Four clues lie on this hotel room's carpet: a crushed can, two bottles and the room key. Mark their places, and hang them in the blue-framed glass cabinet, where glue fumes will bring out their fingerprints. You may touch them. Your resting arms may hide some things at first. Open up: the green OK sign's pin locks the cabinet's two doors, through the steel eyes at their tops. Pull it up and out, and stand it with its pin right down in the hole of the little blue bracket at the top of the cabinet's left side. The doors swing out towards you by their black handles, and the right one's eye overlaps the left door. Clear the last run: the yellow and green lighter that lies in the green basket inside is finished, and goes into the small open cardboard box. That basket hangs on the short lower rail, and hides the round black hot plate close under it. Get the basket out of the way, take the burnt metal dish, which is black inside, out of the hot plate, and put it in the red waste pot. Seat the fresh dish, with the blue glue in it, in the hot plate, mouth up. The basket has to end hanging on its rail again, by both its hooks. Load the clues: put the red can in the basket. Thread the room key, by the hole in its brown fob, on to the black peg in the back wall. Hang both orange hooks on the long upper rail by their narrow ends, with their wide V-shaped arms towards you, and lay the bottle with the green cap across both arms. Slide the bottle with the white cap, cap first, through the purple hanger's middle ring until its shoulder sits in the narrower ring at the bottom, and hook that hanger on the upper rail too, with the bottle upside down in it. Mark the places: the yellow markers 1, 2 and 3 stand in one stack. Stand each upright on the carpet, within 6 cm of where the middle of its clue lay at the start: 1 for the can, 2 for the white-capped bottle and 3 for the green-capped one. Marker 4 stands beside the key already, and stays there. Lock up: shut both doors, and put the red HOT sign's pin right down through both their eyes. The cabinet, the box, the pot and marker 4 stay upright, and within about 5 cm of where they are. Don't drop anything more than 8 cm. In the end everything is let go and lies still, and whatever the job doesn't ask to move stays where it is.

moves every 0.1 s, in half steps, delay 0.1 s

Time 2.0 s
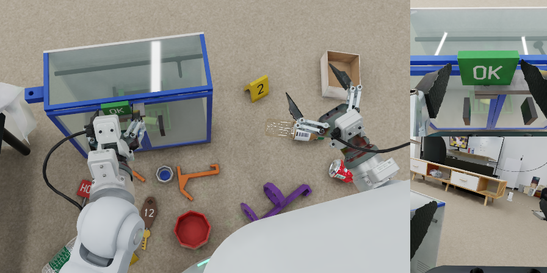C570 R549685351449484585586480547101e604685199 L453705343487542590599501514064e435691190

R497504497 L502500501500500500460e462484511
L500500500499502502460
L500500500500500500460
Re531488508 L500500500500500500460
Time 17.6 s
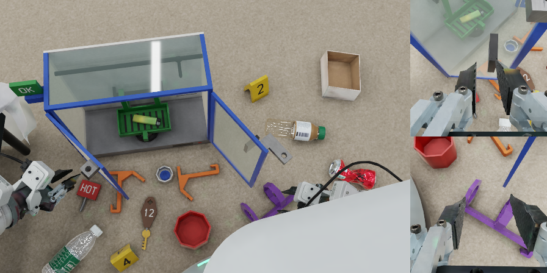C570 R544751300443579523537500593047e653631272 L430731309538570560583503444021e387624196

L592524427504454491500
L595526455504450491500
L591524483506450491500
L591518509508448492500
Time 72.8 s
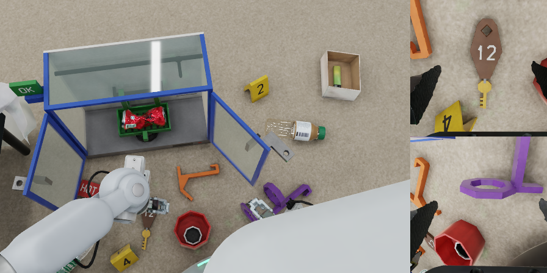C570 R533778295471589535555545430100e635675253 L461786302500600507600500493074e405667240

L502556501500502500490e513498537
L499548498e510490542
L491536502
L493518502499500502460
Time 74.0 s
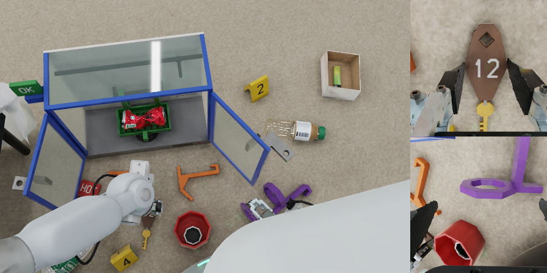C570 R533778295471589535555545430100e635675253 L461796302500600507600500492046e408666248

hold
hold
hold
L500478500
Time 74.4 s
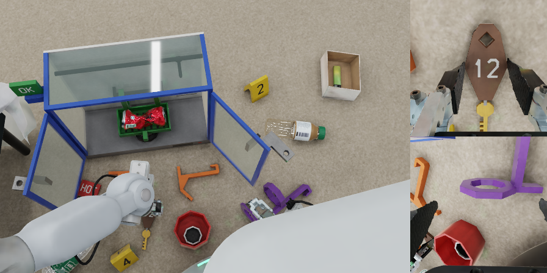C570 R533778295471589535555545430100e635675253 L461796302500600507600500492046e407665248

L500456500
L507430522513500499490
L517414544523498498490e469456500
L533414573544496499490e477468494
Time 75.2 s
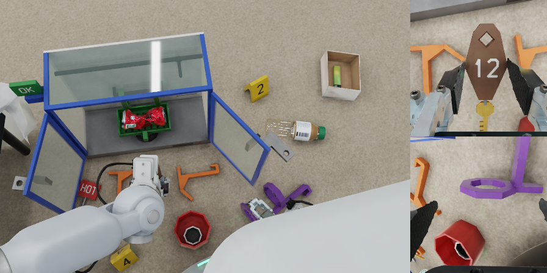C570 R533778295471589535555545430100e635675253 L468768326496583556600505500046e404662245

L547430589562494502490
L544432592562494502490e548560500
L540434593562492502490e559566503
L533436594562490500490
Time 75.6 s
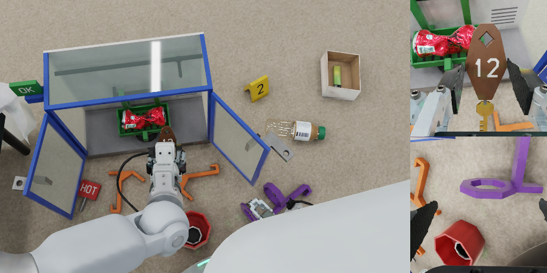C570 R533778295471589535555545430100e635675253 L478753346493549587600504506046e413671247

L533434596562492502490
L524444583555492504490
L518454573547492504490
L511470553532494502490e563540504
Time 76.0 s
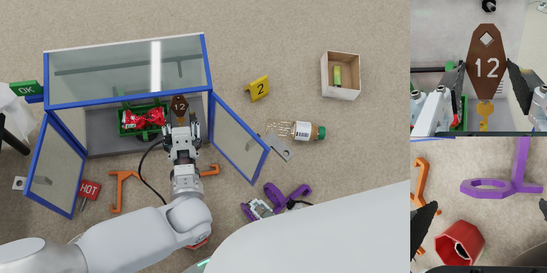C570 R533778295471589535555545430100e635675253 L485740363488511599599501512046e426681251

L504478540522494502490e549532494
L495492519510496501490
L496496507
L498498501
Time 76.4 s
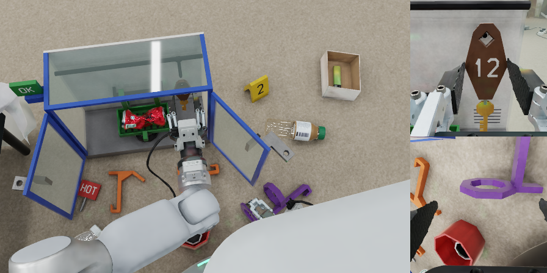C570 R533778295471589535555545430100e635675253 L486737367486502599599501514046e434685251

hold
hold
L499496502
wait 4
L498500506
L497500510
L496502514
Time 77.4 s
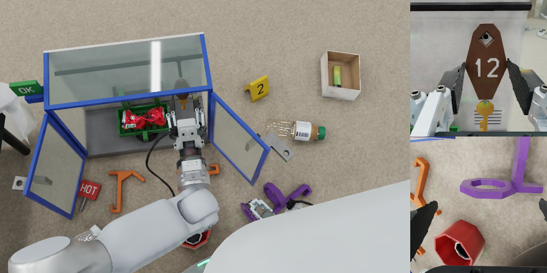C570 R533778295471589535555545430100e635675253 L485737368487502599599501513046e434686251

L498500516e513510491
L498498516e512512487
L494502513
L496502514
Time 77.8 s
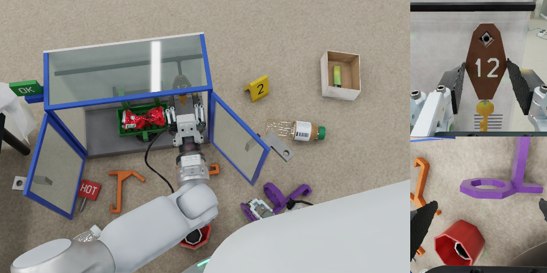C570 R533778295471589535555545430100e635675253 L485737371487501599599501513046e435687250

L496502514
L496500515
L498500516e514510493
L496500515e515512490
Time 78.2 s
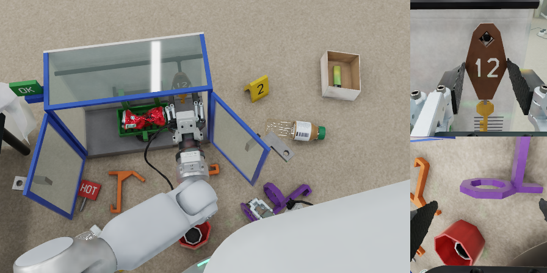C570 R533778295471589535555545430100e635675253 L485737374487501599599501513046e436687250

L494502513
L496502514
L496502514
L496500515
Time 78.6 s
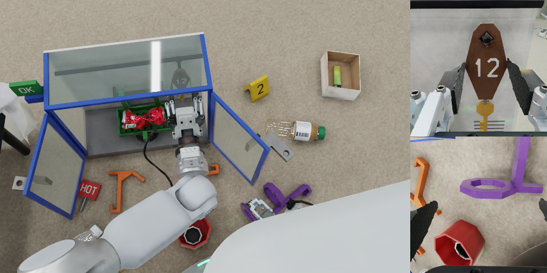C570 R533778295471589535555545430100e635675253 L485738376487502599599501513046e438688250

L496498515
L496498515e514508495
L496500515e516510494
L496502509
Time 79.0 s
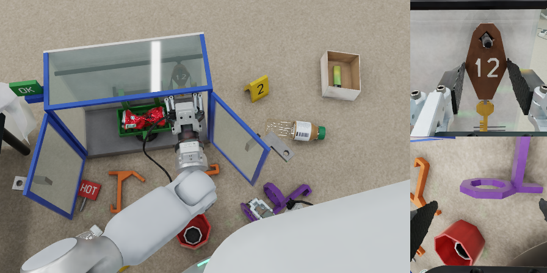C570 R533778295471589535555545430100e635675253 L484738379487501599599501513046e439689250

L497502503
hold
hold
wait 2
L500500500500498500514
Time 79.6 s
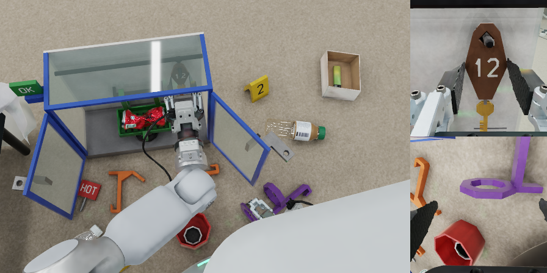C570 R533778295471589535555545430100e635675253 L484738379486501599599501513046e440689250

L500498500500500500508
L500498500500500500506
L498500499
L500502477
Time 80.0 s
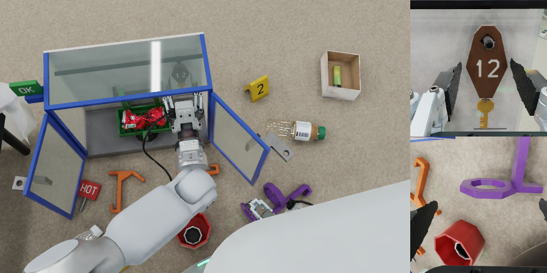C570 R533778295471589535555545430100e635675253 L484738379486501599599501514053e439690248

L500500452
L488508418499498496540e472514433
L477508401498494493540e467516413
L448524391492476475539
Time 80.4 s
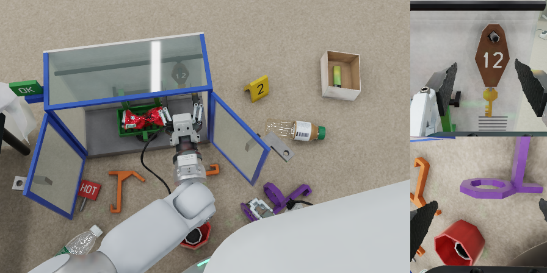C570 R533778295471589535555545430100e635675253 L480738366484502599599499516081e436691240

L435532394488462458520
L432536395487454449509
L428536396487452449500e522522400
L428536398489452449500e530522392
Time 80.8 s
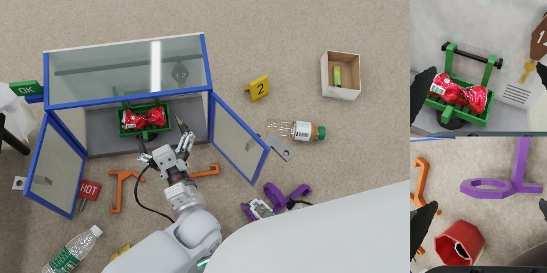C570 R533778295471589535555545430100e635675253 L466745345458519589584473546100e435694223

L422540395487452449500
L422538395487452449500
L423532399488452451500e527502404
L425532400488452451500e542502395
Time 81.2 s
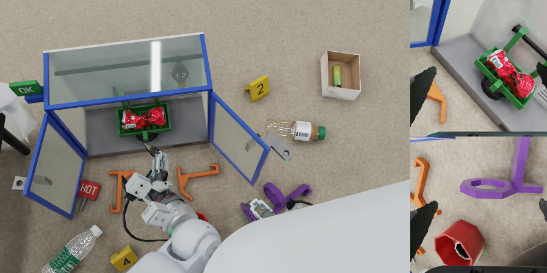C570 R533778295471589535555545430100e635675253 L450754324442545568550454573100e438695206

L423538393487450449500
L420532396488450451500
L421528400490450452500e532488426
L423530401488452451500e551492424
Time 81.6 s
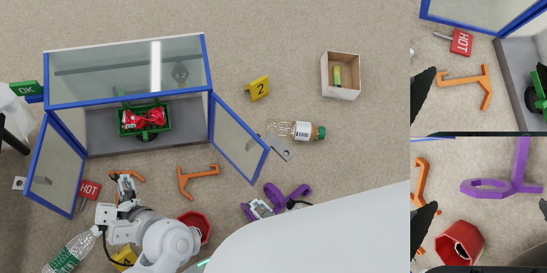C570 R533778295471589535555545430100e635675253 L435762303445572542504452588100e442694190

L420534394488450451500
L414530397488448453500
L413530398487450455500e527496470
L413530400487452455500e527500482
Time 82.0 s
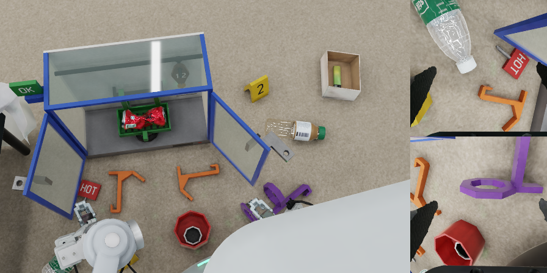C570 R533778295471589535555545430100e635675253 L420770283464592517459468585100e447692180

L418536396486450453500
L419530406487454462500
L428526421488460466500
L451520444492472475500
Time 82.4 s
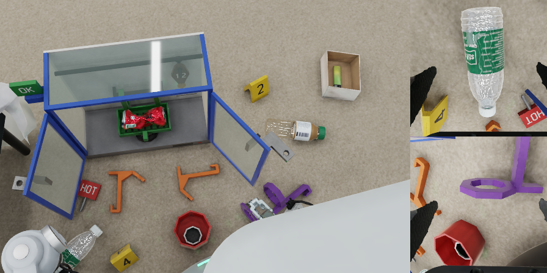C570 R533778295471589535555545430100e635675253 L408777264492600501428493569100e447691179

L459512460494480484500e455482498
L485508479496490491500e463482492
L489502489
L504504499
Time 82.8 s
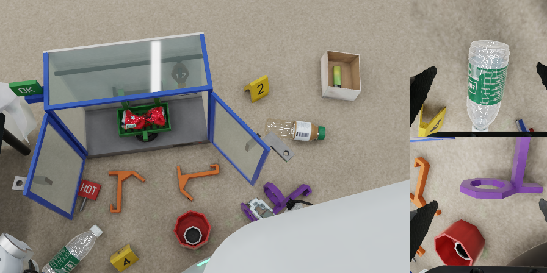C570 R533778295471589535555545430100e635675253 L402778259499600498422500563100e442690180

hold
hold
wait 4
R501500496499486496460
R502498492498474491460
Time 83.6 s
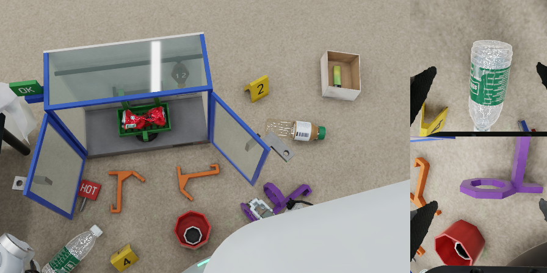C570 R533778295471590534558544432093e636674254 L403779259499600498422501563100e441689179

R504496491498458485460 Le476484490
R504496485496448482471e505486535 Le471480486
R507498489497440481483e500488537 L496520501500506500480
R506502491495436480492 L501540513501510498480
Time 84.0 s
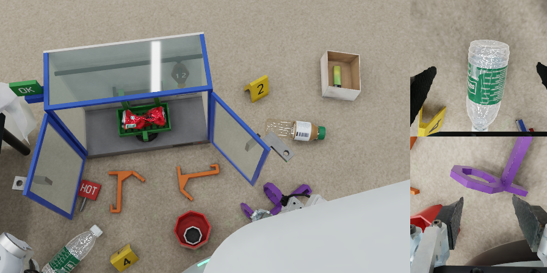C570 R534778291472594520583534456046e636672262 L402780260499600499423500564096e438688180

R506506500495434478500 L499550512501506498484
R508512502498434477500 L500550508500502500495e480496513
R506512502497434479500 L500546500e479494509
R504512499495434478500 L497540497
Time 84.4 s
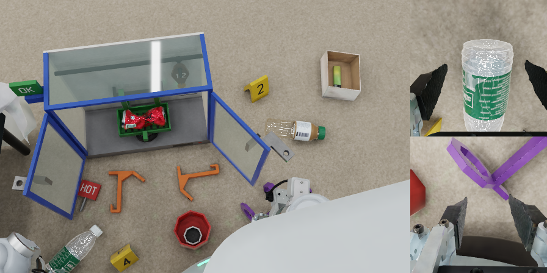C570 R536780289481598505598519501045e632672272 L402789261499600499425500567081e438689182

R506512502495434478500e457516545 L499522498500500500460
R504512501495434478500e452516547 L500506500500500500460
R504512501497444481500 L498498501500500500460
R501510502498450483500 L498500499500498500460e476486496
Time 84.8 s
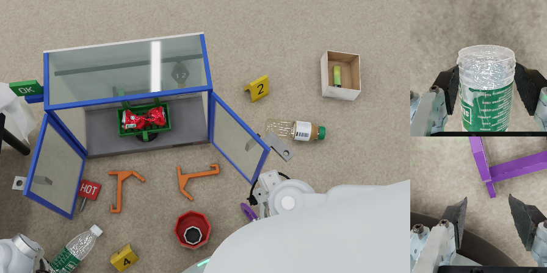C570 R537783288497600496590505544045e624673282 L402792261499600499426500567048e437689183

R504508501497464487500e463490554 L498500499500498500460e474486495
R502506501498474491500e469482556 L497500497500500500460
R503504505501486496500 L499500496500500500460
R498502499
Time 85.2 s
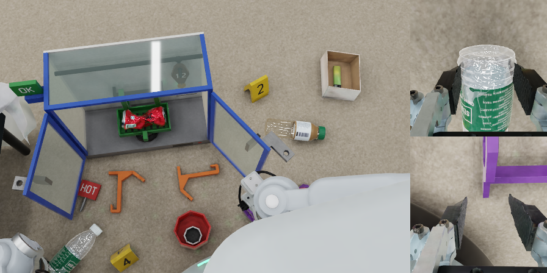C570 R538784288504600495579500561045e619672289 L402792261499600499425500567048e435688183

hold
hold
hold
hold
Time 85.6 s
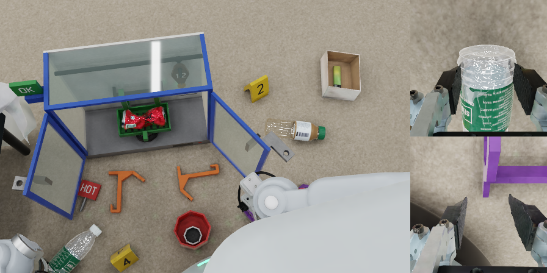C570 R538784288504600495579500561045e618672290 L402792261499600499425500567048e434687182

hold
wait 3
R502518499500500500481
R502536499500498500481
R508548494499498498486e478500519
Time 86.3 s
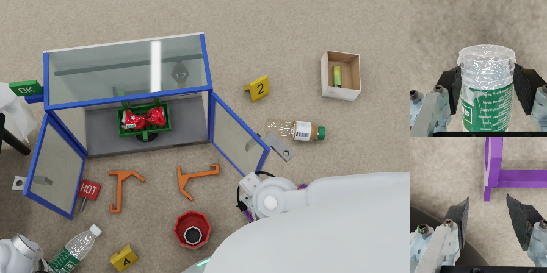C570 R538787289503600496579500561029e617672291 L402792261499600499425500567048e434687182

R508550492e474496526
R508542500
R508536500
R504518499500500500473e483488525
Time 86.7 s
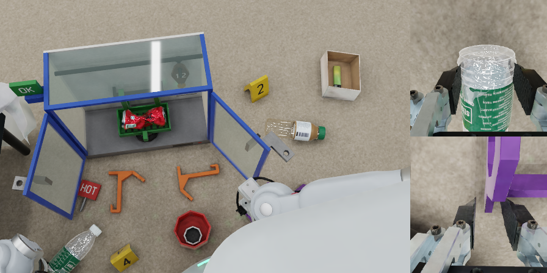C570 R538795288504600495579500562026e613672294 L402792261499600499425500567048e434687182

R505506495498500499473e485480533
R503500503501498498483
R499500502500498500493
R500500500500500500493
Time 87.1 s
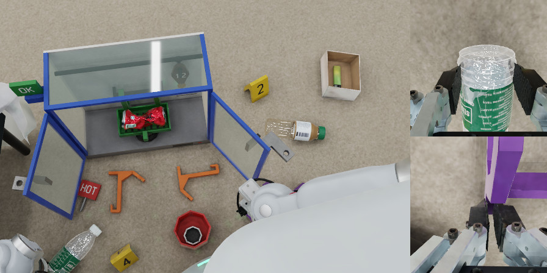C570 R539796288504600495578500562008e611671297 L402792261499600499425500567048e434687182

R501500502500500500493
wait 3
R500474500 L500474500
R500450500 L500448500
R473434491501508504493 L508426510502516507490
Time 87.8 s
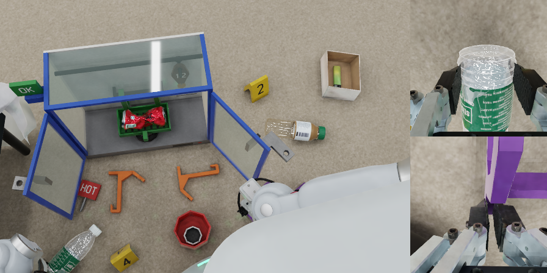C570 R540792288505600495579499562008e612669298 L402787261499600499425500566048e432685180

R450430478497516510493e499480518 L519420515503532511490
R412442458495526517493e485500510 L538426522506554518490
R392456453497534520493 L545434526506568524490e451444464
R384464447497528520493 L555438527506572524490e446440471
